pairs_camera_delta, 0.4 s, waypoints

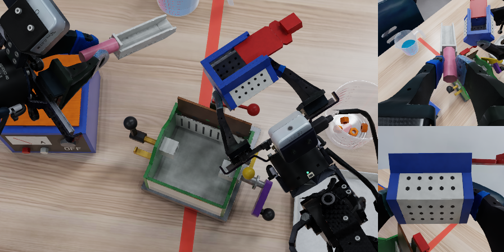R 66 -59 743, -55 -83 11, 84 -55 1, 68. L -97 -81 638, 71 -34 61, 58 77 -25, 13. Camera 913, 0 -33 -94

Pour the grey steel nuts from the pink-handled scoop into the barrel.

R: position x=+10 y=+19 z=-22 rotation rx=+0.5 ry=-0.3 rz=-0.1 grip=-23 | L: position x=-50 y=+16 z=+47 rotation rx=+3.2 ry=-1.5 rz=-10.4 grip=-13
